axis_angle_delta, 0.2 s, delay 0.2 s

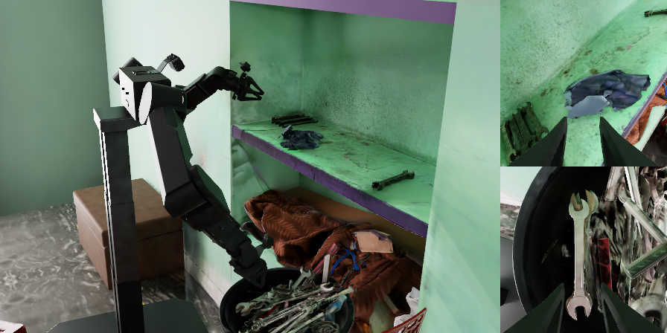R 216 -399 -257, 40 14 -91, 32 -95 0, 38. L 457 162 171, 81 -43 -39, -56 -75 -35, 33. Camera -327 -1708 626, 35 87 -34, 93 -37 0

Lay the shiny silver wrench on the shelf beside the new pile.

right position: 0.9 0.4 -1.2; rotation: -0.63 -0.72 0.30 0.3; gripper: 3.8
left position: 0.0 0.0 0.0; gripper: 3.4
